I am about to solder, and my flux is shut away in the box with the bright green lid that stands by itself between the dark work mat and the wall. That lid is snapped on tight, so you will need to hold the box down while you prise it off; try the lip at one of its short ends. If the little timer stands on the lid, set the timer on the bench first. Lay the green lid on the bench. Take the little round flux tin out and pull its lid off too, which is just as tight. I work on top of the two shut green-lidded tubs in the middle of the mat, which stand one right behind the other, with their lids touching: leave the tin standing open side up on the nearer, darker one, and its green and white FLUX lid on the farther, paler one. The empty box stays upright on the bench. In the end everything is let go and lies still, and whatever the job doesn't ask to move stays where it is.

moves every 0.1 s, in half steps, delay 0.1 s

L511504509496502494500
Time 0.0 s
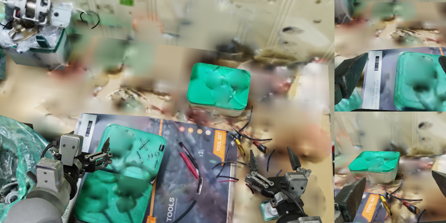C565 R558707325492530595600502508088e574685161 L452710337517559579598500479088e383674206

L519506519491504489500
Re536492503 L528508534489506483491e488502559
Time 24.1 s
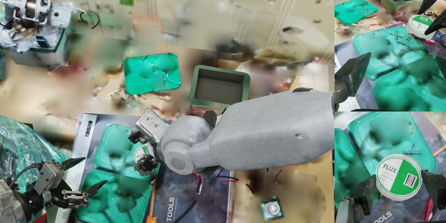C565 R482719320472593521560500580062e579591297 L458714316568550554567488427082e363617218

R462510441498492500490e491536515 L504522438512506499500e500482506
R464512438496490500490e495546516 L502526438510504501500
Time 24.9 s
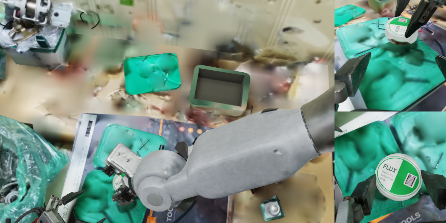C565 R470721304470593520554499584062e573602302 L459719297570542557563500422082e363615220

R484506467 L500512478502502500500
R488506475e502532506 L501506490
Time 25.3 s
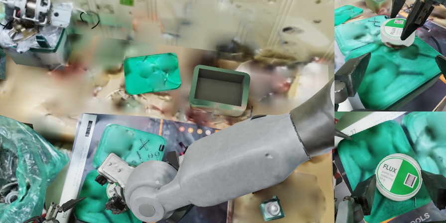C565 R466721300470593520554499584062e571606303 L459721294571541557562502422082e363616221

R492504476
R492506478
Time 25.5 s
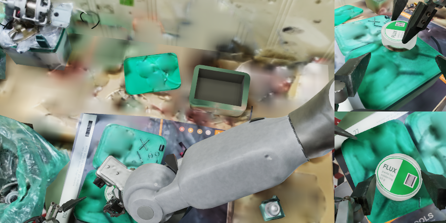C565 R465721299470593519554500584062e571609303 L459721294571541557562502422082e363616221

R492506478e500528504
R495506484e504526502
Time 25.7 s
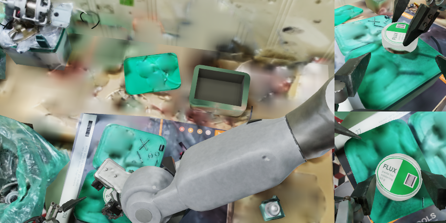C565 R465721298470593519554500584062e571609304 L459721294571541557562502422082e363616221

R497504486
R502504494
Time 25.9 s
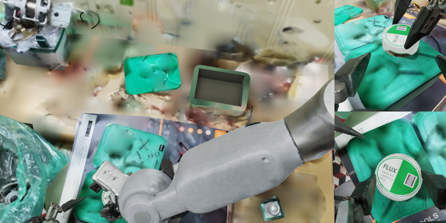C565 R464722296470593519554500584062e571612304 L459721294571541557562501422082e363616221

R504504494
R504504494
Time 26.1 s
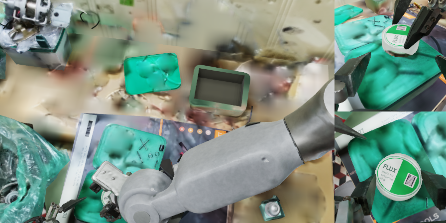C565 R464722296470593519554500584062e571612304 L459721294571541557562501422082e363616221

R504504494
R504504494
R502502496
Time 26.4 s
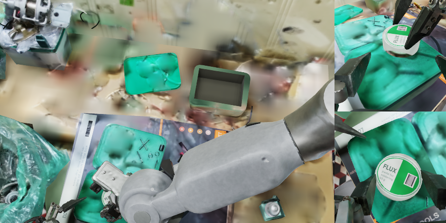C565 R464722296470594519554500584062e571612304 L459721294571541557562501422082e363616221

hold
hold
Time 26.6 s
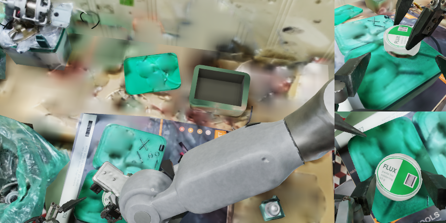C565 R464722296470594518554501584062e571612304 L459721294571541557562501422082e363616221

hold
L513506507
L523512516
L532516522
